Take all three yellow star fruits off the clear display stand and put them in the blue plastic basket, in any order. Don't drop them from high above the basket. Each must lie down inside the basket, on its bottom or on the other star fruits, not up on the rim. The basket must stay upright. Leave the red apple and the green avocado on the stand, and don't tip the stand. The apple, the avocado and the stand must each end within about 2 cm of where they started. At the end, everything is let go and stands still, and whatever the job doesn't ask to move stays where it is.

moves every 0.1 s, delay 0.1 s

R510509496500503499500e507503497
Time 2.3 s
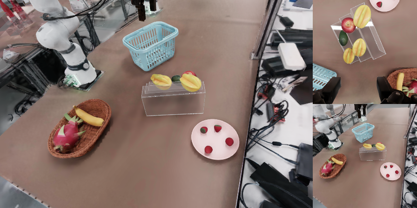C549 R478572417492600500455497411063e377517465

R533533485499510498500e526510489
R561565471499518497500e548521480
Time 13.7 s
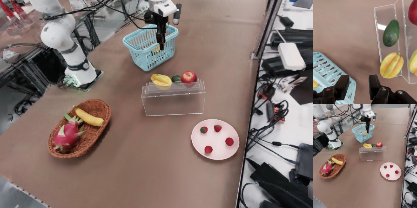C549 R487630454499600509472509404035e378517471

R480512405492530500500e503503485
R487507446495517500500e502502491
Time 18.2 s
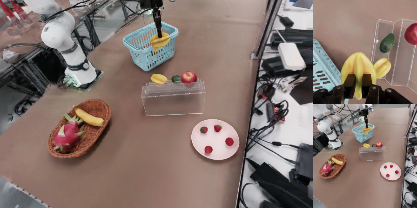C549 R484618477506599487522486404010e364514476

R469498574492474497490e475499505
R487500527494475500490e488500500
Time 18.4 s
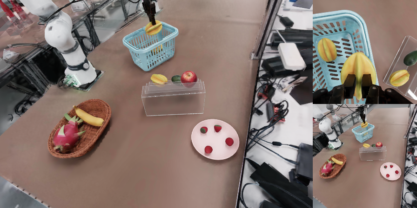C549 R476617499512597481549477416010e358514478

R485503540497486499490e493500502
R493499510
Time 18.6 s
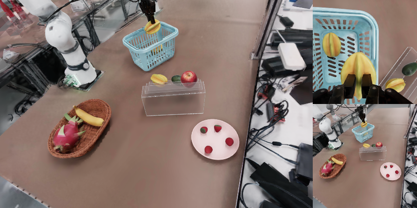C549 R471618513516597480560475424010e356514478

R507498487
R503502500
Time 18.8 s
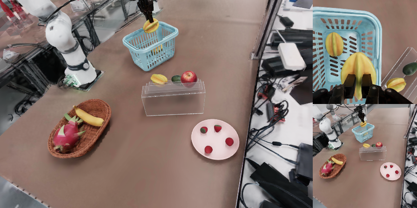C549 R472617509516597480559475423010e355514478

R499501506
hold
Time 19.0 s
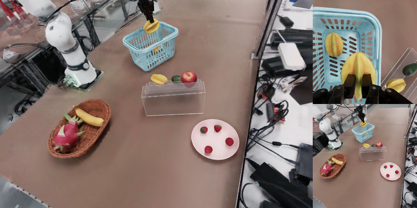C549 R472618510516597480559475423010e356514478

hold
hold
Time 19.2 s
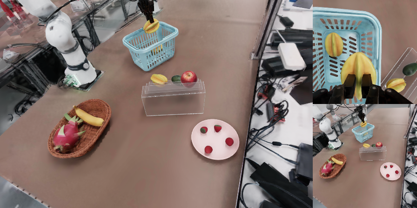C549 R472618509516597480559475423010e356514478

hold
R500515501
R500530501
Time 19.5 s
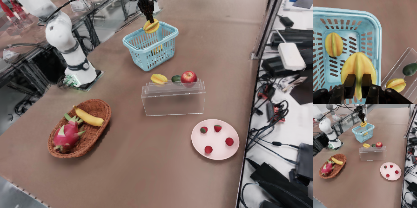C549 R472618509516597480559475423010e356514478

R502541501
R503524500
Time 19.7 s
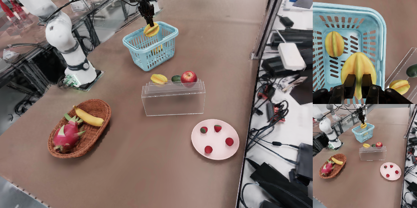C549 R472626510515597480559475423010e358514479

R502520499
R501525499
